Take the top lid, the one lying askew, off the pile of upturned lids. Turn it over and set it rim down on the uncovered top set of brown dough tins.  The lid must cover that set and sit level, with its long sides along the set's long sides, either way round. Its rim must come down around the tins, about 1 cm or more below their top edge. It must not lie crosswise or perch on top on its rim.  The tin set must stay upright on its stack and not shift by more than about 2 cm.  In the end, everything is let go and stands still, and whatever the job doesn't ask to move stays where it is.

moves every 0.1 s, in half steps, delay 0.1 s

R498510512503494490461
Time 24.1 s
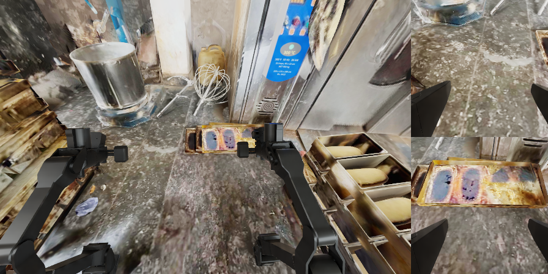C546 R557633364496565576600499506086 L406633356495565576600502505086

R496520521504488479461
R489538537504480464477
R487546548507476454500
R485554552508472447509
R483554548508472447500
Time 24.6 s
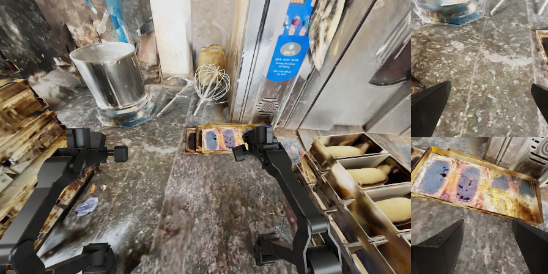C546 R555641372500562578594473522049 L406633356495565576600502505086

R484556545507474448500
R483558544507474448500
R486562538506476446500
R487560536506476446500
R490560534506478446500
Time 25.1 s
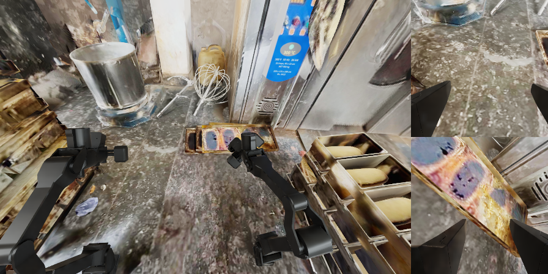C546 R551656382507555583564434539046 L406633356495565576600502505086

R491560532506478446500
R499562529503480445500
R502558527503480445500
R504556520502484452500
R502550516502486458500
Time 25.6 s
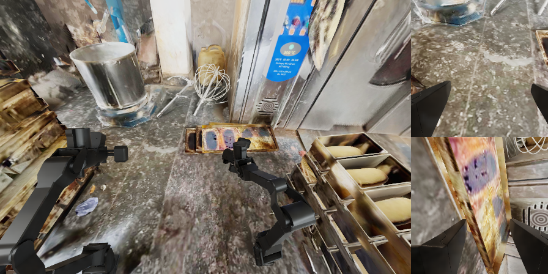C546 R550672390514547587518412545046 L406633356495565576600502505086

R502538510500490470500
R501526508502494478500
R502512504500498489500
R501504502
hold
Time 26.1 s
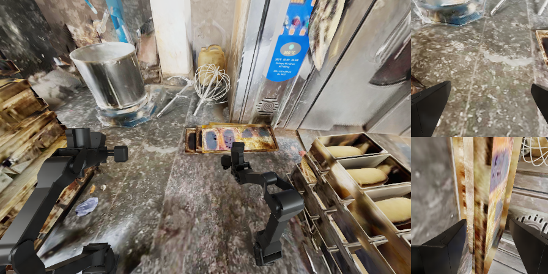C546 R551679392517544588497411545046 L406633356495565576600502505086

hold
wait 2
R501514519
R504532537502500499500
R508536551
R508528557
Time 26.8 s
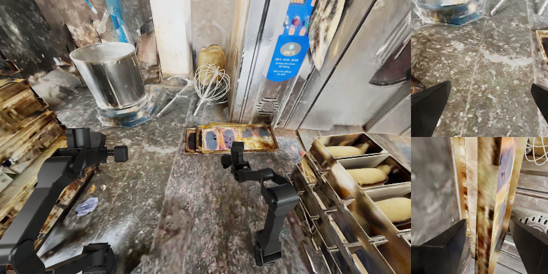C546 R552683396518543588497410544046 L406633356495565576600502505086

R508520551
R508518540
R504512524500500500488
R502508516500498500488
R501504508500498500462
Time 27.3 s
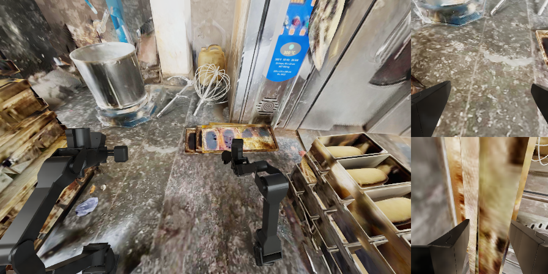C546 R553688406518543588497410544034 L406633356495565576600502505086

R501504502499500498472
R500500500499500498479
R499502498499500498488
R500502500500500500488
R500502500500500500488
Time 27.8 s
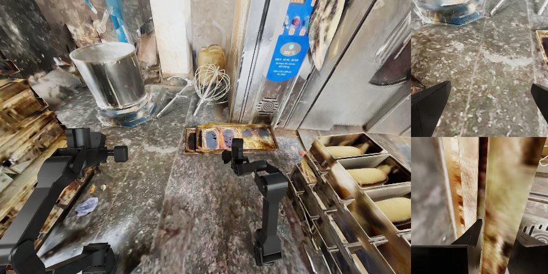C546 R553688407517543589497410544013 L406633356495565576600502505086

R500486500508500499490
R500474500515500500490
R500448500527500502490
R501424502536500503490
R500406504542500502490
R500398504542502502490
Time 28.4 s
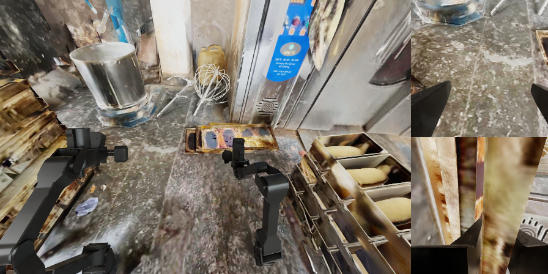C546 R553680407516528595497404529013 L406633356495565576600502505086

R499406503536500503490
R498410501531500502490
R500446500520500502490
R500472500510500503490
R500486500
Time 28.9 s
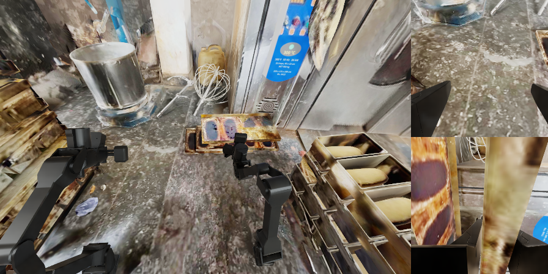C546 R553664408516507598498400507014 L406633356495565576600502505086

R500488500
R501486502
R501484502
R498490501
R498494501
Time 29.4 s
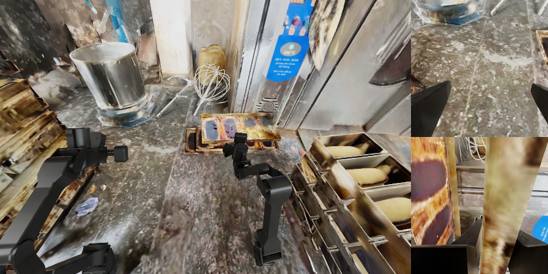C546 R553663408516506598498400507014 L406633356495565576600502505086

hold
hold
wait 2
R500482496504500500490
R497464488507496501490
R498434479514494503490
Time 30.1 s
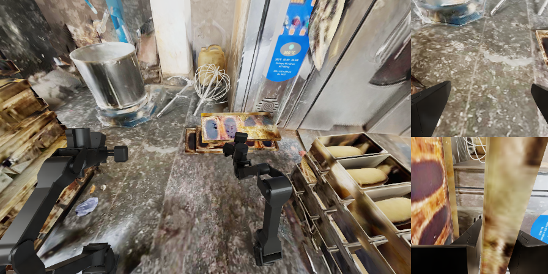C546 R553661408516504599498400505014 L406633356495565576600502505086

R498416473519492503490
R498392460525492503490
R503374449532492504490
R507368443535492505490
R509370438535492505490
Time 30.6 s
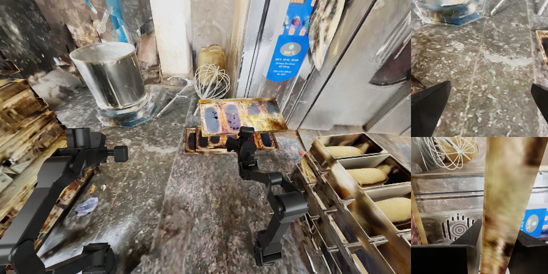C546 R553631398509481598503402480014 L406633356495565576600502505086

R511376433536494503490
R514378429536494503490
R516382422538494502490
R516384418538494502490
R519390414538496502490
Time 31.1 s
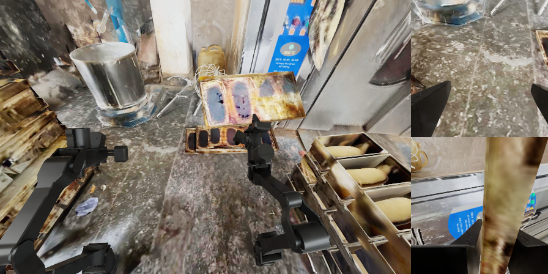C546 R556603383505454589508412454014 L406633356495565576600502505086

R519390410539496501490
R525396403542496502490
R528400400542496502490
R529408393542498502490
R528414389540498503490
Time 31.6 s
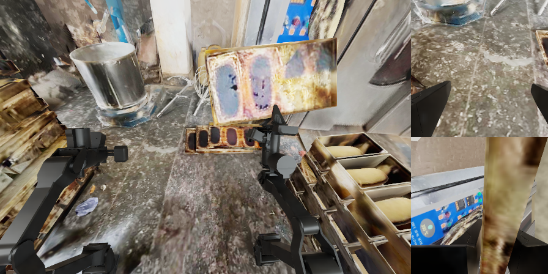C546 R563575359505425567512434426014 L406633356495565576600502505086

R526424385539496501490
R524428380541496500490
R523438378539494501490
R524444373539492501490
R519454373536480504490
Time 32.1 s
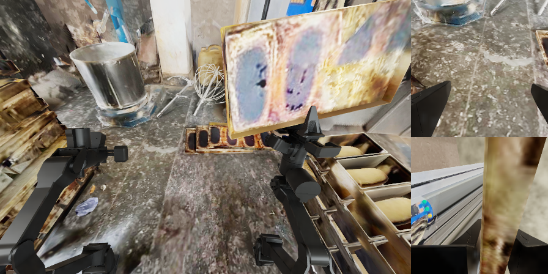C546 R570555328504406535516466407014 L406633356495565576600502505086

R514462377535470505490
R508472393529460503490
R503480408524454501490
R498488427517450499490
R496490437514450498490
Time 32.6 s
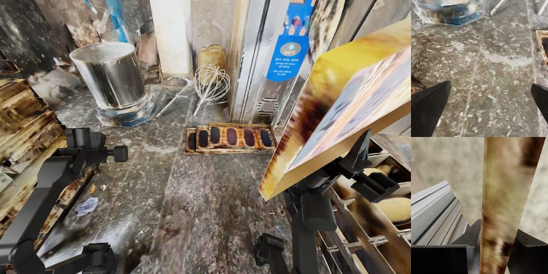C546 R572546298502400507545495411014 L406633356495565576600502505086

R497494456508448499490
R499496466506446498490
R500498474501446497490
R501498482499448498490
R504500490496446502490
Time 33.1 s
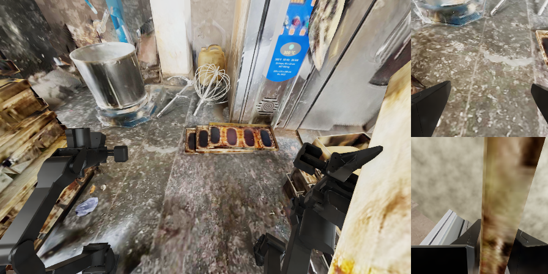C546 R569544283497400497583499444014 L406633356495565576600502505086

R509500496494446502490
R518500501493448505490
R522498506492448508490
R533496512491448515490
R540494514490450517490
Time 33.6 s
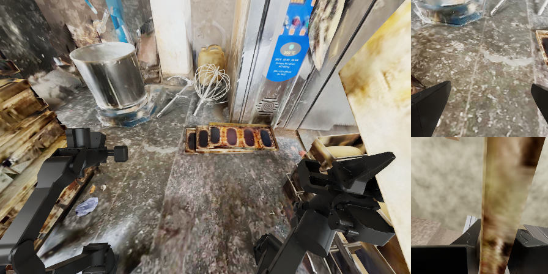C546 R571543282500400501598500482014 L406633356495565576600502505086

R554492517489454526490
R563492515490456532490
R577498518489468541490
R591506521487480548490
R593520522486488551490
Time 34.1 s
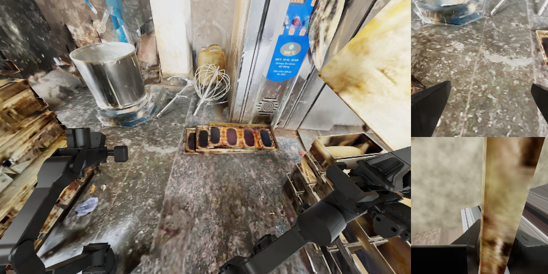C546 R586542286524404513595526517014 L406633356495565576600502505086

R593532522487492553490
R588542520487494553490
R583548518485494554490
R578558516485496554489
R569562515487498553489
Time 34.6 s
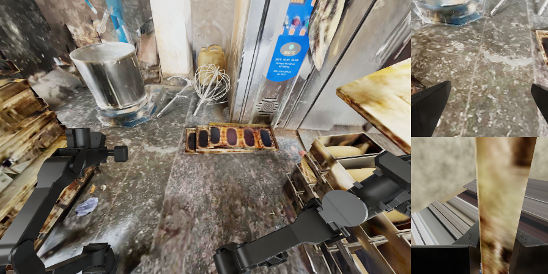C546 R610552292564428527571569516012 L406633356495565576600502505086

R561564512489498552489
R562568509489498552490
R554568510489498548490
R544564512492498542490
R532550509492498534490
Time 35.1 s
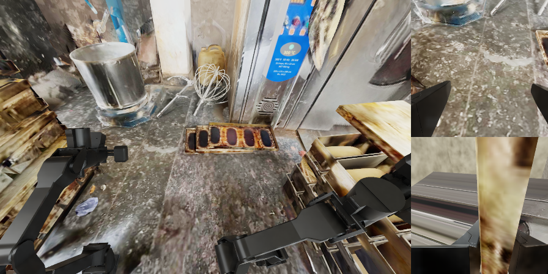C546 R624570295588465534534594509012 L406633356495565576600502505086

R525542507494498528490
R518534506496498521490
R511524506495498515490
R507512501497500508490
hold
